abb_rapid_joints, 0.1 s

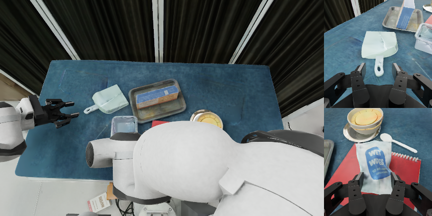R joints 22 19 29 -138 -51 115 122, 326 -37 66, 23 -65 -72, -96 -26 -7, 49. L joints 8 23 25 -136 -80 114 109, 473 364 81, 45 -68 -57, -83 -55 0, 50. Camera 178 -24 843, 38 -1 -93, 2 -100 1
T_ROB_R: MoveAbsJ [21.7,19.1,29.2,-138.4,-50.8,114.7,121.7], vmax, fine, tool0;
T_ROB_R: g_MoveTo 48.9;
T_ROB_L: MoveAbsJ [8.5,22.9,25.2,-135.6,-80.5,113.8,108.9], vmax, fine, tool0;
T_ROB_L: g_MoveTo 49.7;

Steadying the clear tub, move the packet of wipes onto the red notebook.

T_ROB_R: MoveAbsJ [22.2,21.9,28.2,-137.4,-52.6,115.2,123.4], vmax, fine, tool0;
T_ROB_R: g_MoveTo 16.2;
T_ROB_L: MoveAbsJ [8.5,22.9,25.3,-135.5,-80.4,113.7,108.9], vmax, fine, tool0;
T_ROB_L: g_MoveTo 50.1;
